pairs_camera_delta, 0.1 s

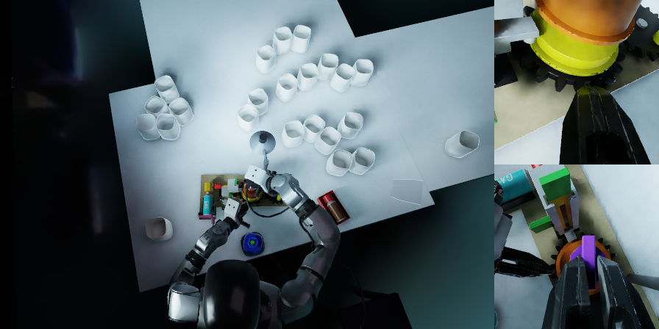R 20 64 1053, -56 2 83, 40 -87 29, 9. L 0 153 1142, 55 -48 68, 83 34 -44, 0. Camera 1150, 0 -33 -94

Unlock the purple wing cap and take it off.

R: position x=+2 y=+1 z=+3 rotation rx=+0.0 ry=-2.9 rz=-11.2 grip=-9 | L: position x=+0 y=+0 z=+0 rotation rx=+0.0 ry=-0.1 rz=+0.0
